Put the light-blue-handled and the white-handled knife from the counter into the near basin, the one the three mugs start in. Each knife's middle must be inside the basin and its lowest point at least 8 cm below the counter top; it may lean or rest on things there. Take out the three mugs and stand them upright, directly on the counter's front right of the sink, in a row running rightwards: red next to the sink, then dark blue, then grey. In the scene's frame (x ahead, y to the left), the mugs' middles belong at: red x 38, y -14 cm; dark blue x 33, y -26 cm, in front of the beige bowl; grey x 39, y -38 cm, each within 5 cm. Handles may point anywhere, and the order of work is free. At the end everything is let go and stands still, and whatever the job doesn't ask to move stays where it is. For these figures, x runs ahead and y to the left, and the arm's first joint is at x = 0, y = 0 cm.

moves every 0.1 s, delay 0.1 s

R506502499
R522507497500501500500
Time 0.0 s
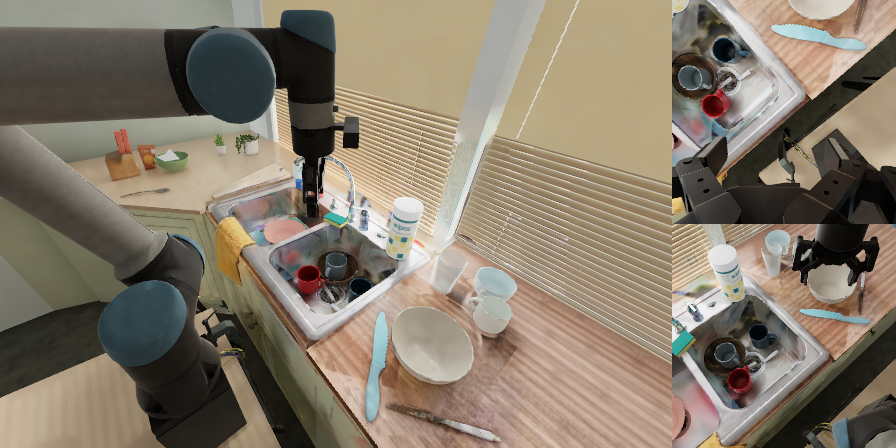C536 R494575366503600500494500400085

R547515493500502500500
R576527486500504501500
R604542475500505501500
R628559461500506501500
R604551465500505501500
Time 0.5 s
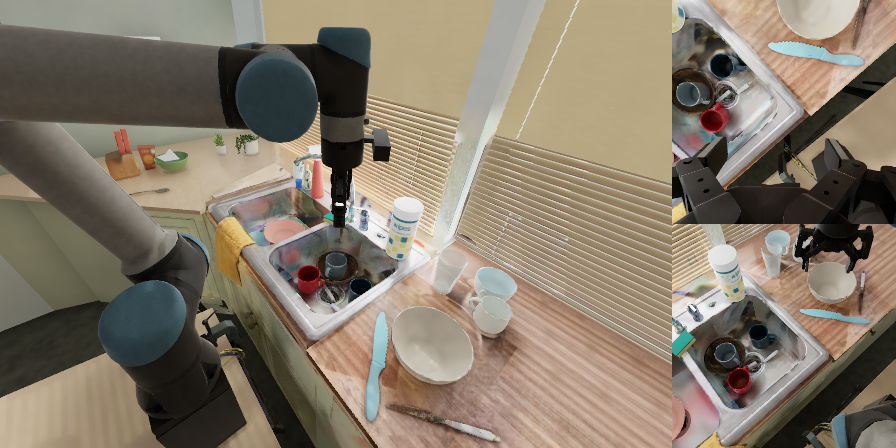C536 R511580363503600500492500400085

R614566450500506501500
R582551460500504501500
R595569444500505501500
R603589426500506501500
R584576436500505501500
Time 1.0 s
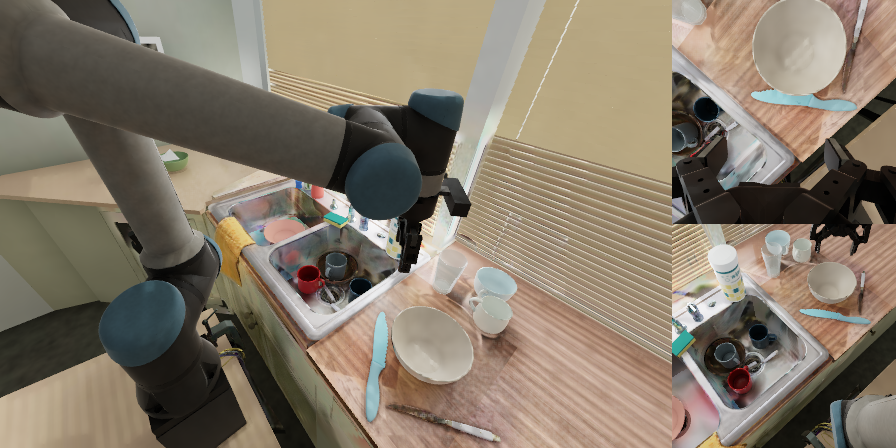C536 R543598350502600500486500401085

R587594420500506501500
R561572438500505501500
R562588424500506501500
R559602413500506501500
R545584428500505501500
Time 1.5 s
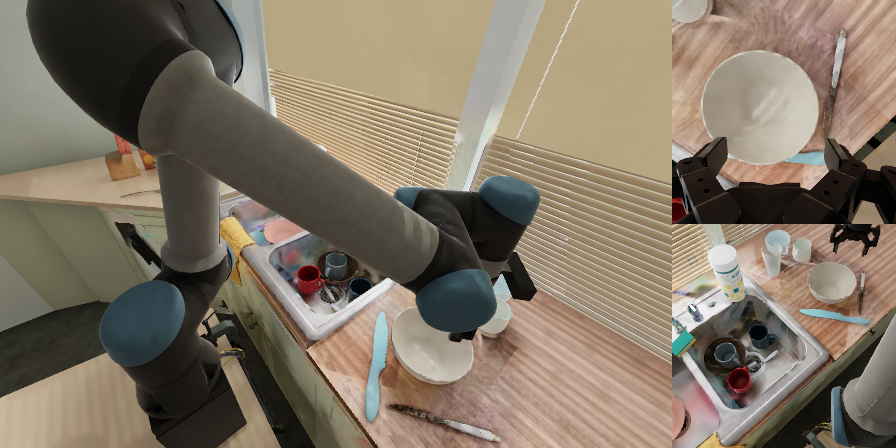C536 R567622329501600500481500402085

R540592422500505501500
R531591424500505501500
R524586429500504501500
R516571442500503501500
R509549460
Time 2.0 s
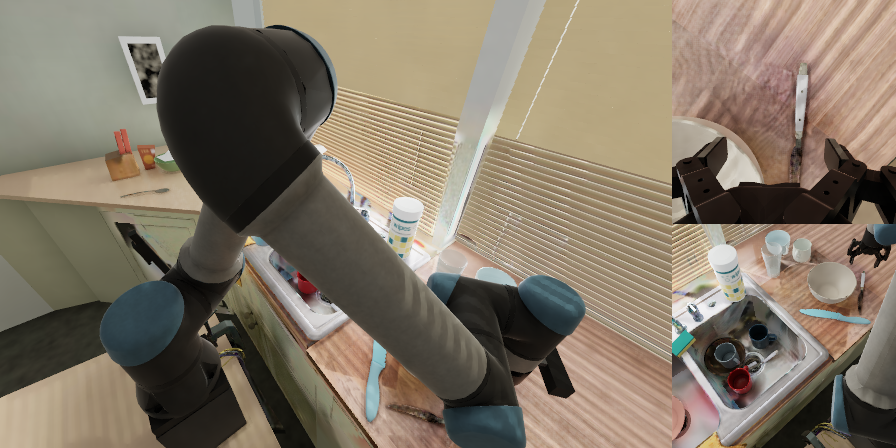C536 R579649306500600500475500403085

R504530476
R502516487
R500509494
R500504497
hold
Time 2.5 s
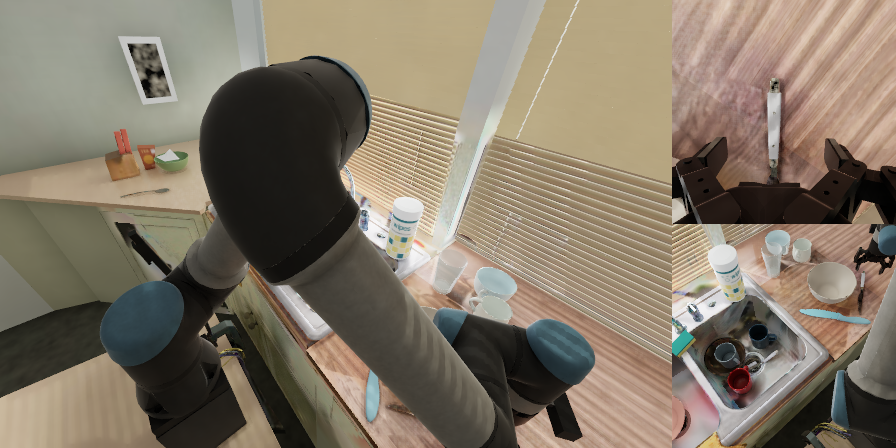C536 R581659298500600500474500403085

hold
R499498502
R499498502
R499498502
R499498502
R499498502
R499499502
hold
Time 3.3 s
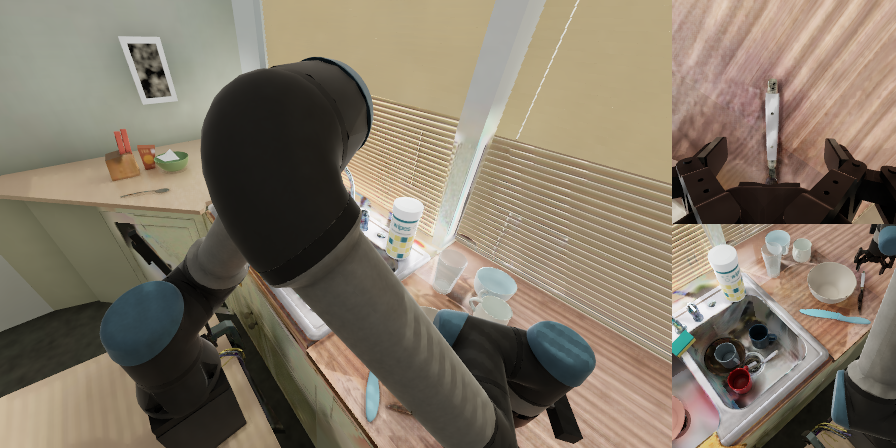C536 R581659298500600500474500403085

hold
hold
hold
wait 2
R503504500500501500460
R505508501500501500460
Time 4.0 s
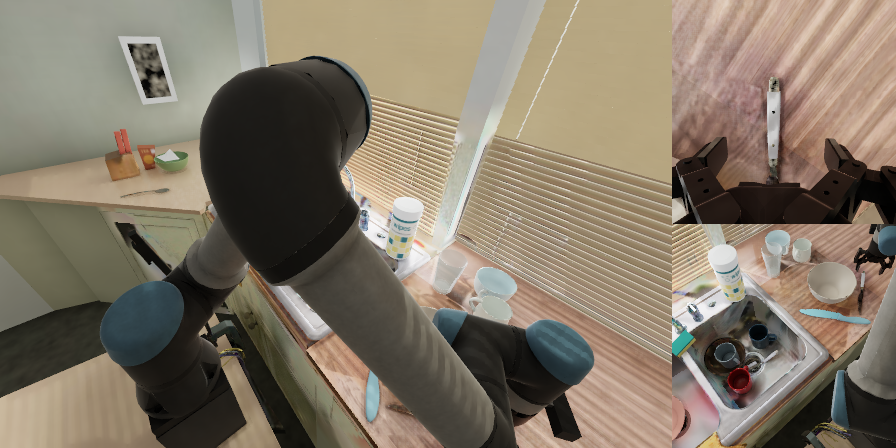C536 R581659298500600500474500403085

R507513501500501500460
R508516502
R508518501500501499465
R507519501500501499480
R506520501500501499491
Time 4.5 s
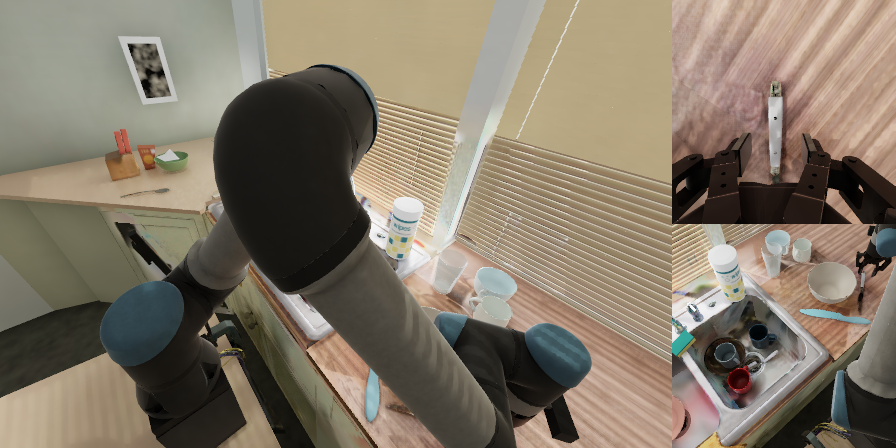C536 R582663299500600500473500404045

R506520501500500500491
R505521501
R504521500
R503516500
R502510499
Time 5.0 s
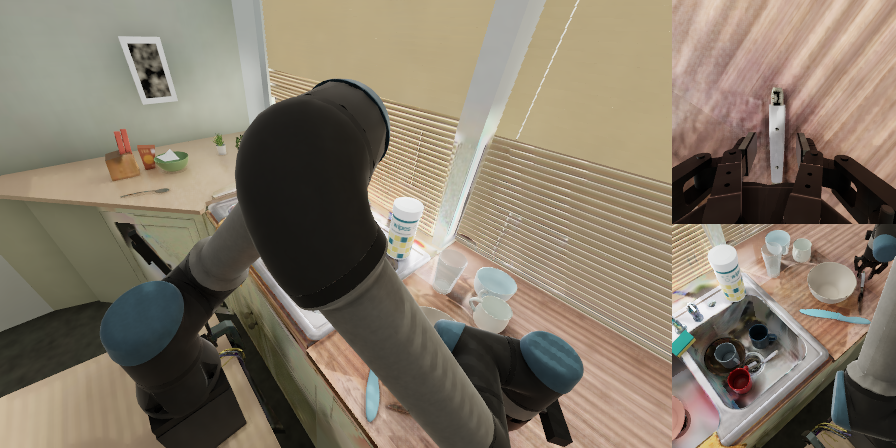C536 R583668299500600500473500404036

R502505499
R502502499
R502501499500500499464
R502501499500500499464
R502501499500500499464
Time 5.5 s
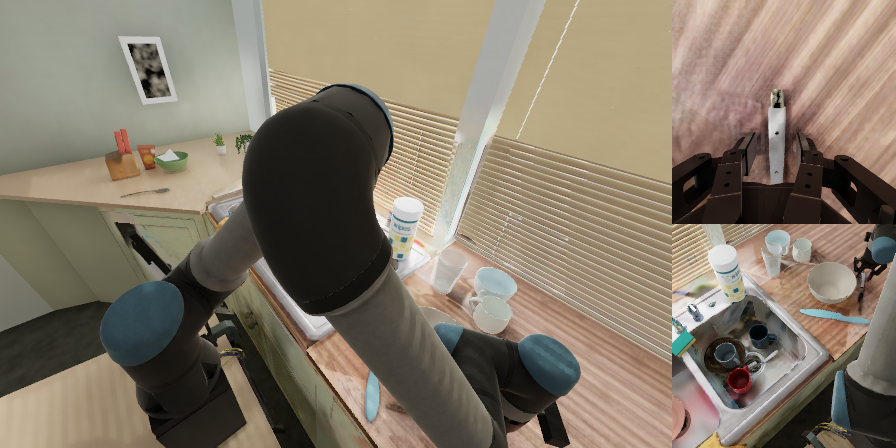C536 R583670299500600500473500404036

hold
R500502500500500500478
R499502500500500500485
R499502500500500501485
R499502500500500501485
R499502500
R499502500
R499502500
R498502500
R498492500
R498482500
R489467499500504501490
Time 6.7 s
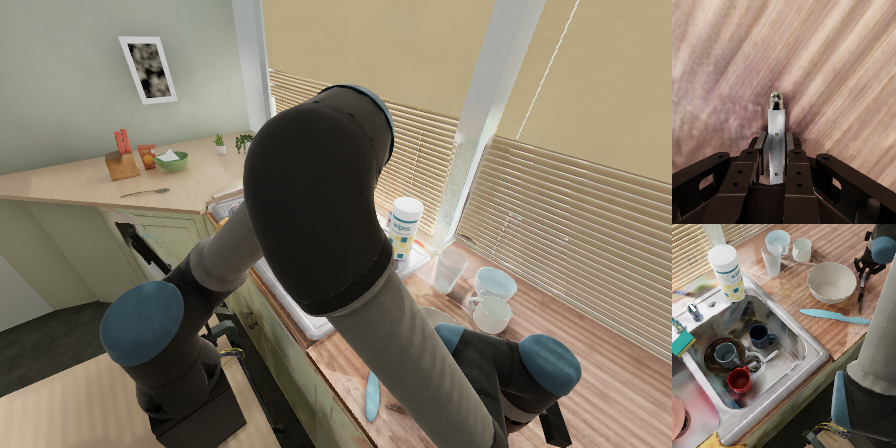C536 R584669299500600500473500404014

R480454498500509500490
R469441505500517500490
R461433513500523500490
R460433519500526500490
R460435523500526500490
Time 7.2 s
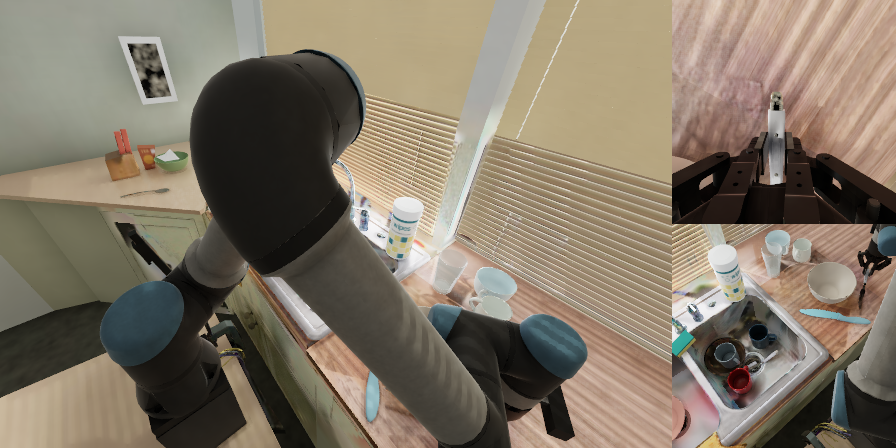C536 R578656300500600500462500407014

R470452519500520500490
R479468514500513500490
R488482508500508500490
R493491505500504500490
R496495503
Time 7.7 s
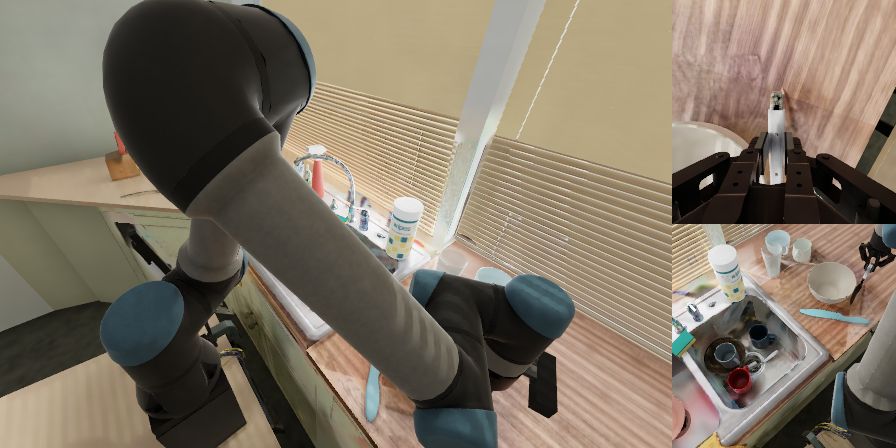C536 R570643305500600500445500416014

R497497502
R498498501
hold
hold
hold
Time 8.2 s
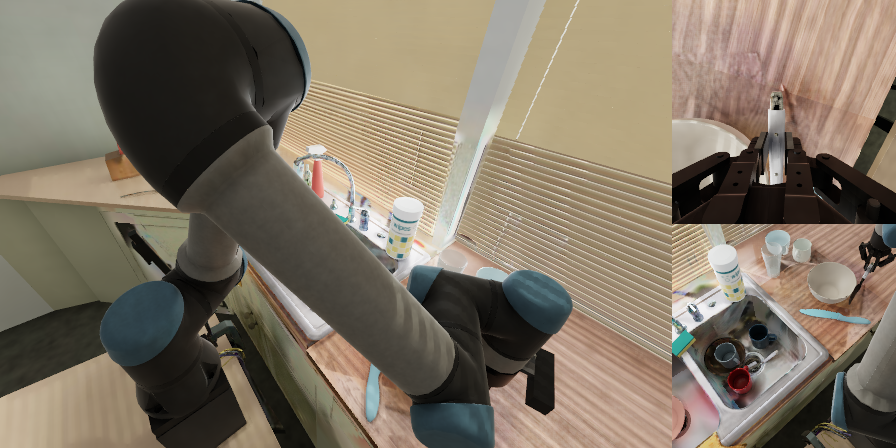C536 R569642305500600500444500417014

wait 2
R499501509
R492501533
R480502568
R462502607
R465501594
R447502616
R426503631
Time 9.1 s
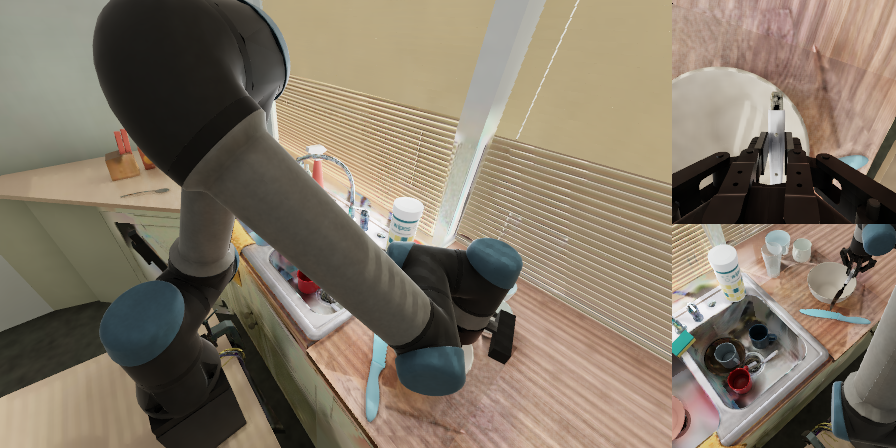C536 R562642326500600500445500417014

R436503607
R415504616
R435503583
R416504590
R401505590
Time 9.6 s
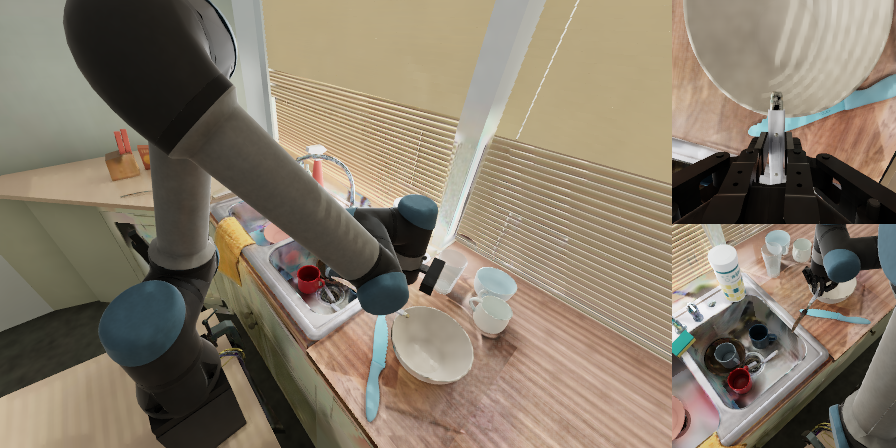C536 R542643360500600500445500417014

R418504571
R411505566
R417504554
R430504542
R450502528
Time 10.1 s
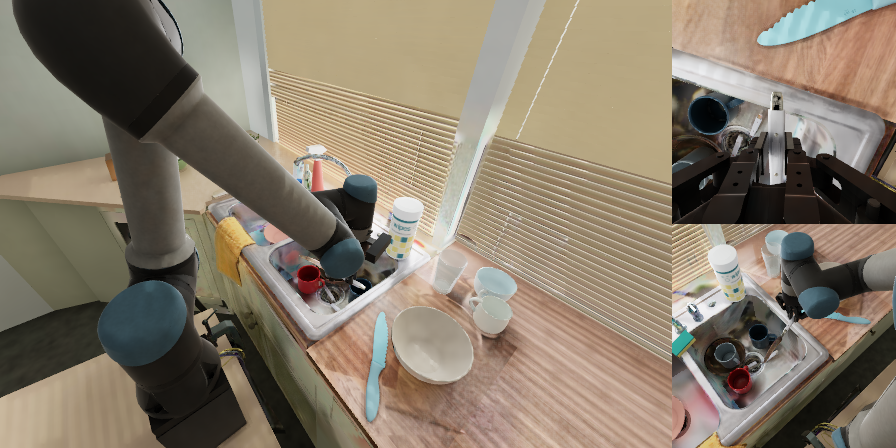C536 R516645382500600500445499417014

R470501516
R485501508
R493500504
R497500502
hold
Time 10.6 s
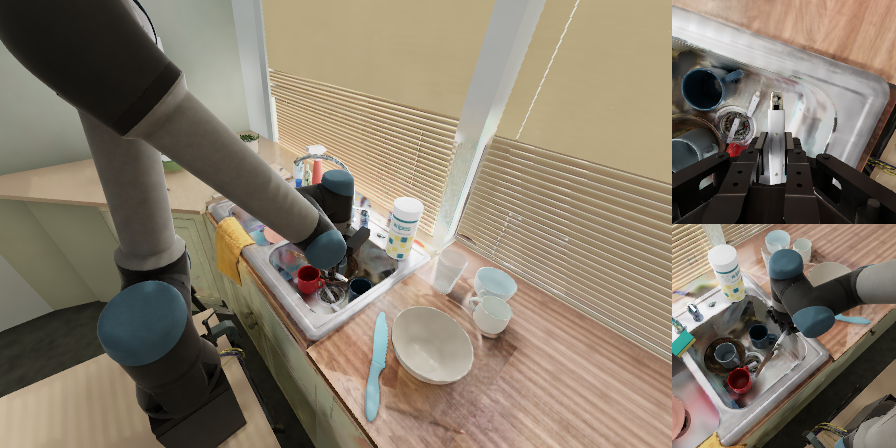C536 R506645387500600499445500417014

hold
hold
R502500499
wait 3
R502504501
R505515506
R509532512
R512552520
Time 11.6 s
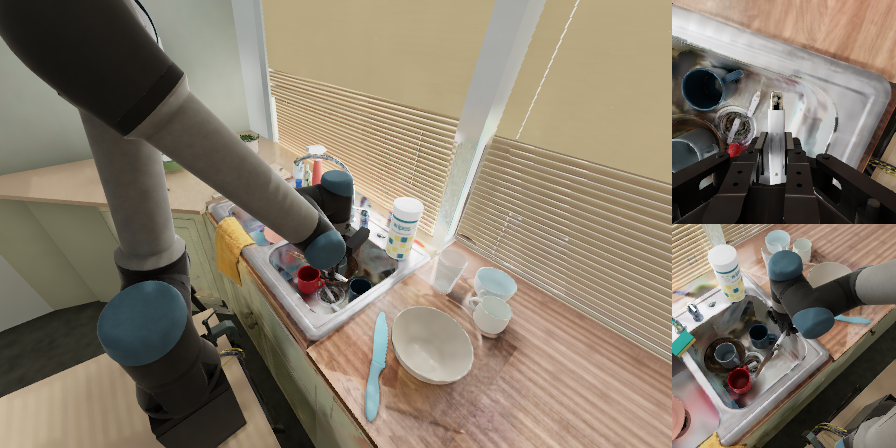C536 R506646388500600499444500417014

R512573526
R509592530
R503608531
R495619529
R486623525
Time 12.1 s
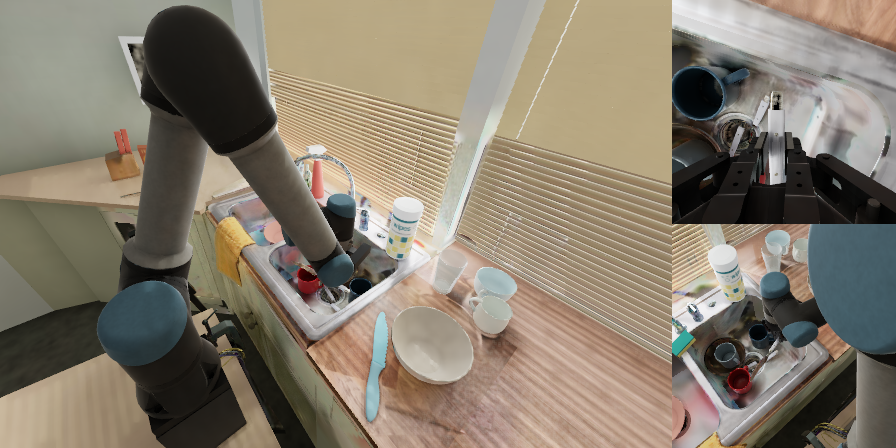C536 R509669395500600500444500417014

R477620520
R472610514
R471594508
R475571504
R482547502
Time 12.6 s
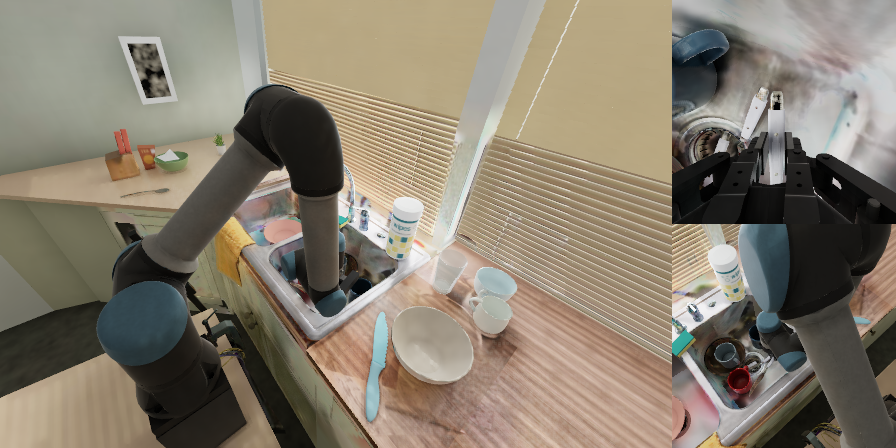C536 R504702400500600500444500417014

R488527501
R493514501
R496507501
R498504501
R498502501
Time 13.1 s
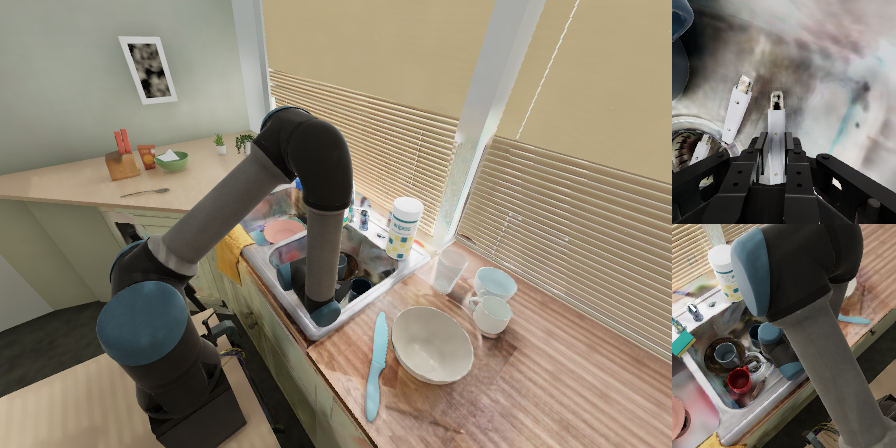C536 R500711401500600500444500417014

R499502501
hold
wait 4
R500503501
R500507503
R500512503
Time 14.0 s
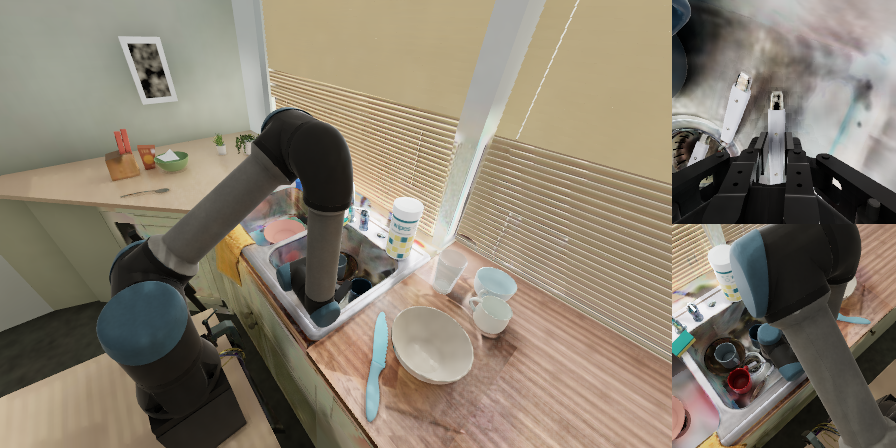C536 R500712401500600499444500417014

R500515502
R500511502
R500506501
R500502500500500500514
R500500500500500500511
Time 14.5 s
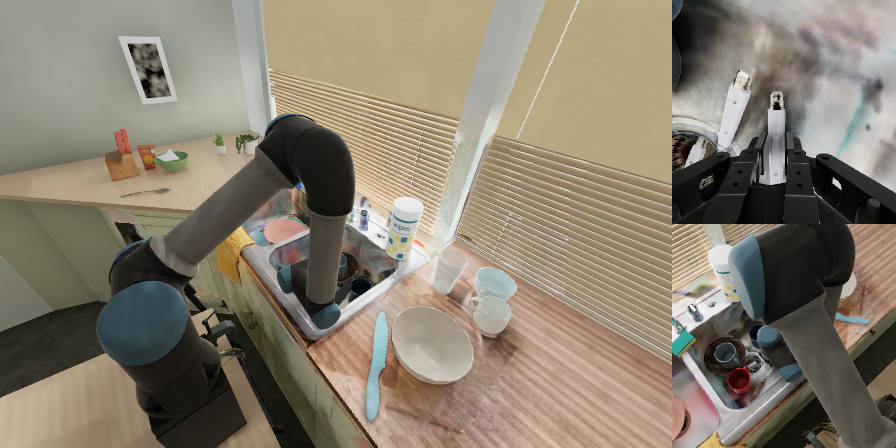C536 R500715402500600499444500417014

R500500500500500500511
R500500500500500500511
R500500500500500500507
hold
hold
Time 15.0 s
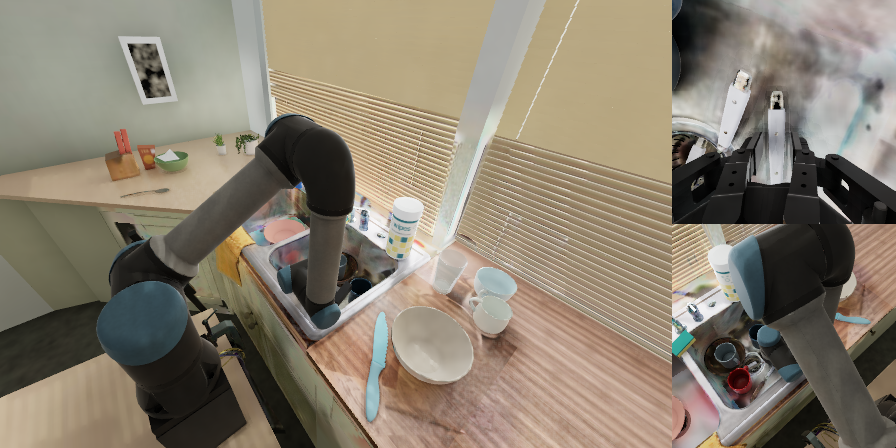C536 R500715402500600499444500417026

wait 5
R500485500
R500470500
R502463506500496500500
R503462513501493500500
R506464522501485500500
R508467529501479500500
R511469535501475500510
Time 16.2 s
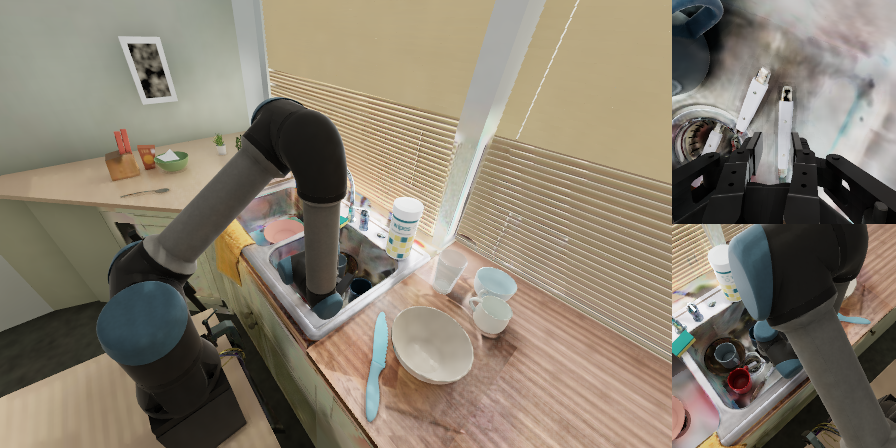C536 R501706404500600500449500414026

R512470539502472500510
R513470541502470500510
R513470542502470500510
R513470543502469500500
R513470543502469500500
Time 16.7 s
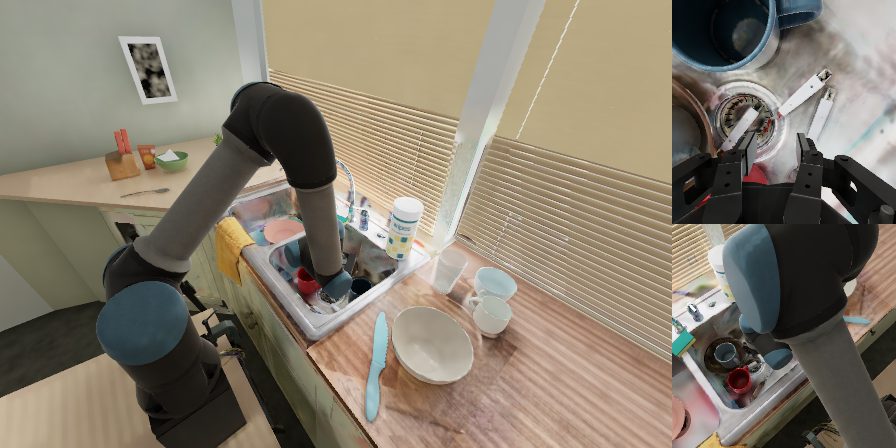C536 R505697415500600501476501403036

R514470543502469500500
R514470543502469500500
R514470543502469500500
R514470543502469500500
R512472540502471500500
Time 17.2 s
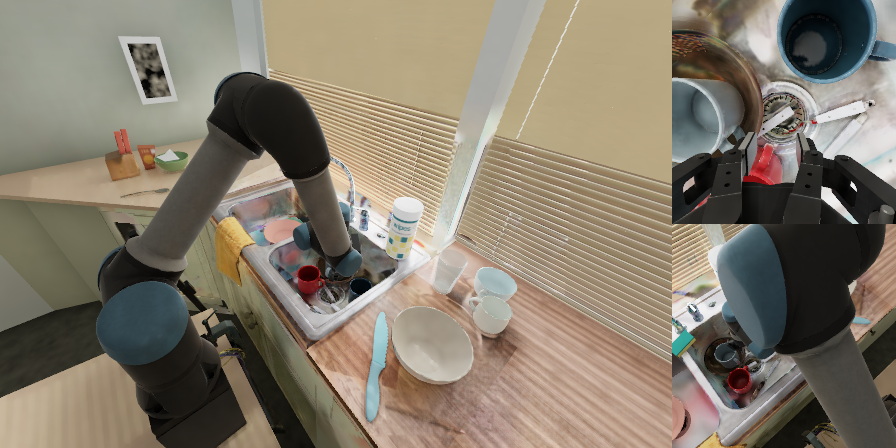C536 R509689428499600503508503400036

R511474537502474500500
R508480527501481500500
R505486518501488500500
R503491510501493500500
R502494505501496500500
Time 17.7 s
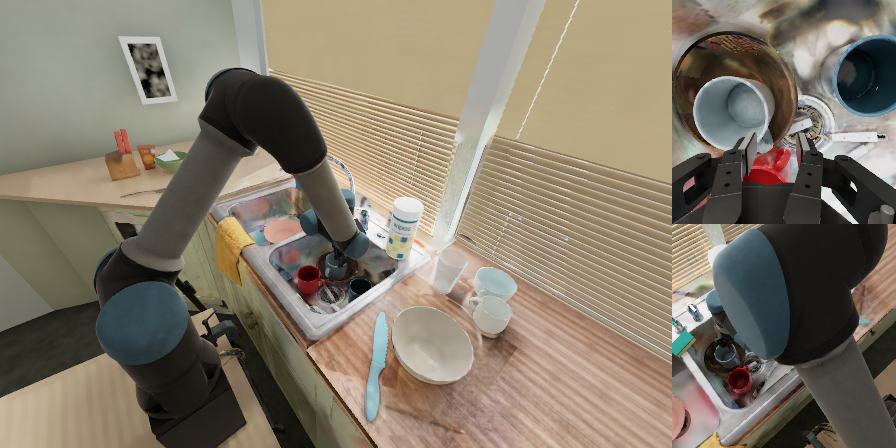C536 R512683437498600504531504405036

R501496503
R501497502
R501497501
R501498501
hold
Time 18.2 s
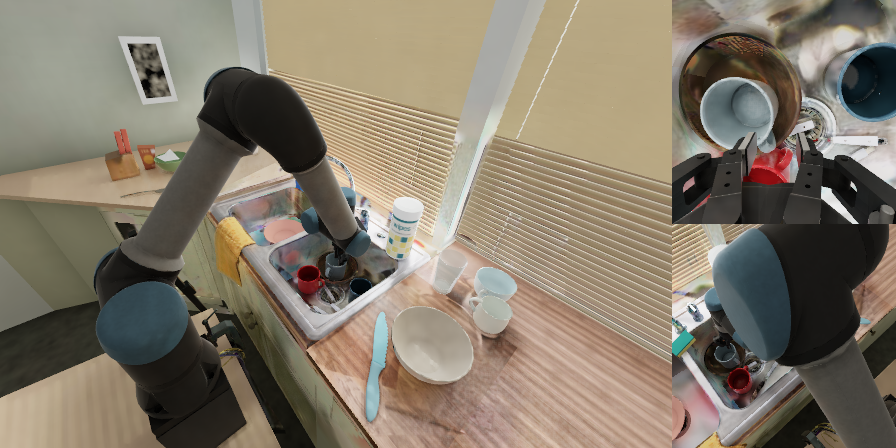C536 R512682438498600505534505406036

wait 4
R501506502
R502511504
R503517506
R504521508
R503519507
